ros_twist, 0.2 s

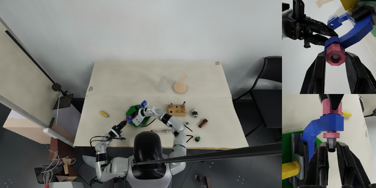R 325 96 109, 11 77 -63, 49 51 70, 12. L 288 138 105, 74 -68 0, 38 42 -82, 24. Camera -96 17 1053, 53 1 -85, -3 -100 -3

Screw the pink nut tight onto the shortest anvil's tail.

right_twist: {linear: {x: -0.006, y: 0.004, z: -0.004}, angular: {x: 0.00, y: 0.01, z: 0.02}}
right_gripper: {position: 0.000}
left_twist: {linear: {x: -0.006, y: -0.008, z: -0.003}, angular: {x: 0.00, y: 0.01, z: -0.05}}
left_gripper: {position: 0.040}
